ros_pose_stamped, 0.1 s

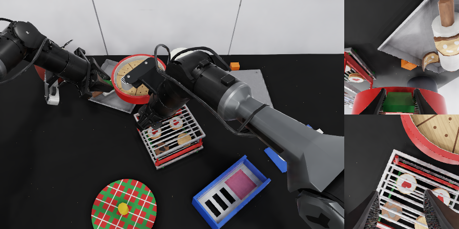R 354 8 125, 25 34 -91, 77 -64 -2, 43. L 451 136 115, 20 -56 -80, 96 29 4, 26. Camera 16 -37 628, 56 0 -83, 1 -100 0
right_pose: {position: {x: 0.3537, y: 0.0084, z: 0.1253}, orientation: {x: -0.884, y: -0.415, z: -0.191, w: 0.101}}
right_gripper: {position: 0.0427}
left_pose: {position: {x: 0.4510, y: 0.1363, z: 0.1148}, orientation: {x: 0.571, y: 0.758, z: -0.174, w: 0.262}}
left_gripper: {position: 0.0257}

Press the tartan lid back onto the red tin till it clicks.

right_pose: {position: {x: 0.2925, y: 0.0259, z: 0.1148}, orientation: {x: -0.787, y: -0.567, z: -0.181, w: 0.161}}
right_gripper: {position: 0.0438}
left_pose: {position: {x: 0.4125, y: 0.1609, z: 0.1367}, orientation: {x: 0.523, y: 0.794, z: -0.163, w: 0.264}}
left_gripper: {position: 0.0000}
